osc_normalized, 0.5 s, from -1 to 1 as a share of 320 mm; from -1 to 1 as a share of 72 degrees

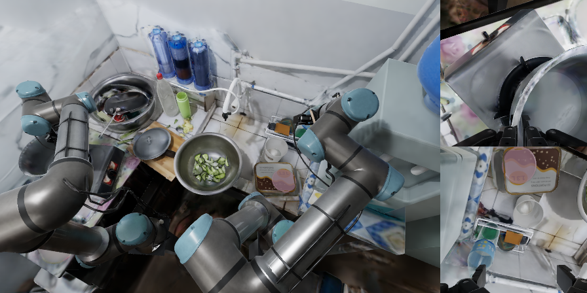R 370 -350 426, 47 -1 -88, 1 100 0, 88. L 348 669 235, -11 12 -99, -73 67 17, 8. Camera -114 -50 1077, 49 3 -87, 6 -100 -1

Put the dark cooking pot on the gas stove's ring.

[0.000, 0.000, 0.000, 0.000, 0.000, 0.000, -1.00, 0.001, -0.002, -0.015, 0.002, 0.000, 0.000, 0.17]
